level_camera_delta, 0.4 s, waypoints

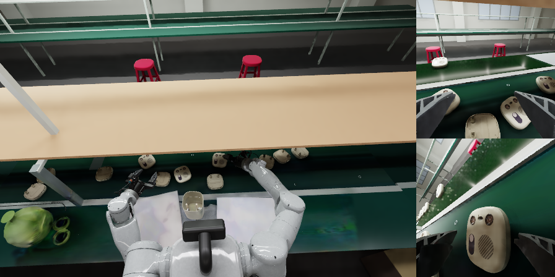R 116 1076 752, -61 49 62, 67 74 7, 78. L -345 903 545, 23 29 93, 97 -2 -23, 79. Camera 1142, -1 75 66, 100 2 0

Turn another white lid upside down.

R482527505499498500501
